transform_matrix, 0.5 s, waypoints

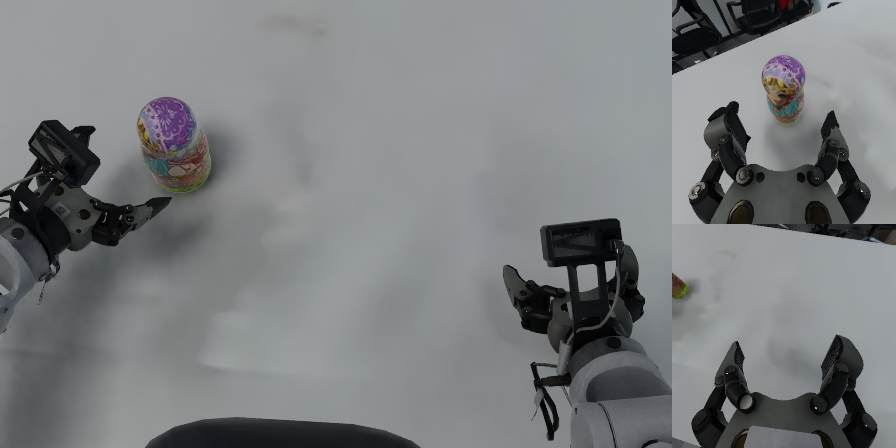R 455 -232 175, 81 17 -57, 20 -98 0, 111. L 543 236 112, 77 -54 -34, -59 -81 -5, 103. Camera 128 -29 1240, 31 3 -95, 9 -100 0
right matrix: 0.554 0.205 0.807 0.455 0.113 -0.979 0.171 -0.232 0.825 -0.004 -0.565 0.175; gripper: 0.111
left matrix: 0.248 -0.590 0.768 0.543 -0.239 -0.806 -0.542 0.236 0.939 -0.049 -0.341 0.112; gripper: 0.103

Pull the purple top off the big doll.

right matrix: 0.464 0.389 0.796 0.451 0.186 -0.921 0.342 -0.184 0.866 -0.011 -0.500 0.147; gripper: 0.110
left matrix: 0.245 -0.591 0.769 0.592 -0.235 -0.806 -0.544 0.201 0.941 -0.047 -0.336 0.111; gripper: 0.102
